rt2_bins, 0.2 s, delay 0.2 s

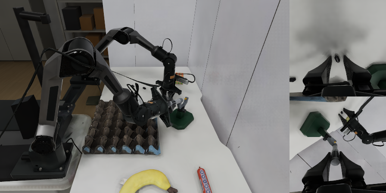R 416 -97 147, 66 69 -31, -35 64 68, 24. L 443 141 13, 0 0 -100, 69 -73 0, 34. Camera 285 -711 598, 3 83 -56, 100 -3 0

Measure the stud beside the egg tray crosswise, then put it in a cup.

0 128 128 128 128 128 128 213 128 128 128 127 129 46 166
